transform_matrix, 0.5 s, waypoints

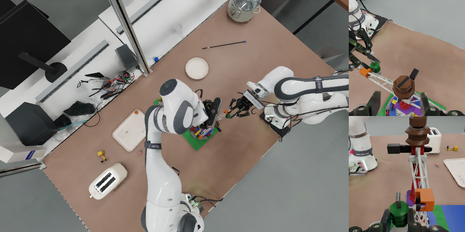R 275 -119 341, 1 86 -51, 100 0 1, 23. L 342 17 475, -57 -30 -77, -47 88 1, 51. Camera 409 205 1181, 10 -9 -99, -68 -74 0
right matrix: -0.006 1.000 0.005 0.275 0.508 -0.001 0.861 -0.119 0.861 0.008 -0.508 0.341; gripper: 0.023
left matrix: -0.673 -0.474 -0.568 0.342 -0.367 0.881 -0.300 0.017 0.642 0.006 -0.767 0.475; gripper: 0.051

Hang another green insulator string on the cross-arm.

right gripper: 0.000
left matrix: -0.679 -0.484 -0.553 0.309 -0.370 0.875 -0.312 0.002 0.635 -0.007 -0.773 0.438; gripper: 0.052
